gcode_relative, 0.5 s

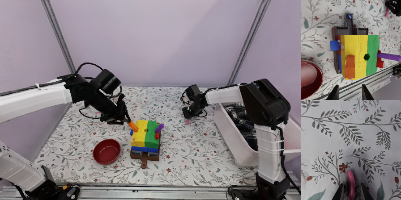R 436 -202 15, 42 12 -90, 36 -93 5, 26. L 227 125 198, 18 -47 -87, -8 -88 46, 34. Camera -172 9 649, 77 2 -64, 2 -100 -1

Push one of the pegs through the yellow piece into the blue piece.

T1 G91 G1 X0.7 Y-0.1 Z-0.2 A0.0 B0.0 C0.0 S27.0
T2 G91 G1 X0.0 Y0.0 Z0.0 A0.0 B0.0 C0.0 S34.0
